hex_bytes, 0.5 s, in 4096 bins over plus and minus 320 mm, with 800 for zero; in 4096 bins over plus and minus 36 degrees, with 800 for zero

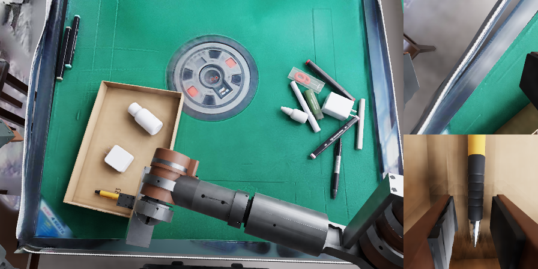R -161 733 16, -27 96 6, 21 0 98, 24. L -464 666 136, 0 96 26, 77 -17 61, 72. Camera 758, -3 97 24, 100 3 0

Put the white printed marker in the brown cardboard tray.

8247FD76C800800800AF4800800800800800800000
